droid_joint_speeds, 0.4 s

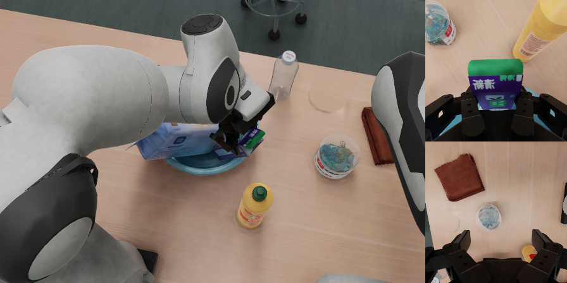R joints 0 -40 -1 -153 -1 113 44, 332 -258 321, -1 0 -100, -100 0 1, 85. L joints -26 -10 -2 -155 -34 139 75, 319 21 163, -18 -31 -93, -85 52 -1, 45. Camera -59 11 1061, 37 8 -92, 21 -98 0

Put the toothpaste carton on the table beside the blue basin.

[0.00, 0.00, 0.00, 0.00, 0.00, 0.00, 0.00, 0.00, 0.04, -0.34, -0.08, 0.18, 0.14, -0.46, -0.30, 0.94]
